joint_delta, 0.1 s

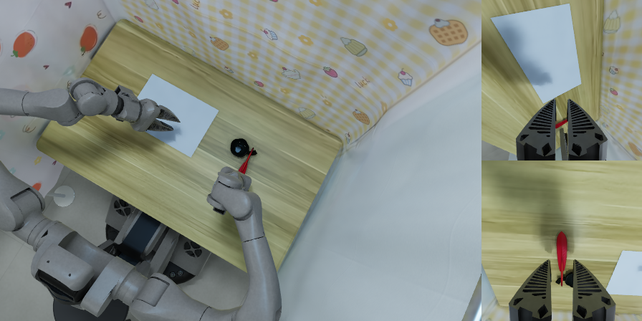R joints 79 -69 -139 -122 -6 47 69, 434 -244 65, 26 2 -97, -7 100 0, 55. L joints -54 60 102 -129 135 -42 55, 473 34 133, 26 -43 -87, 88 -26 39, 29. Camera 313 -319 1329, 14 8 -99, 50 -87 0

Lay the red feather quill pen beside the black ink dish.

R499503500502502502499499 L499500499500498502499500
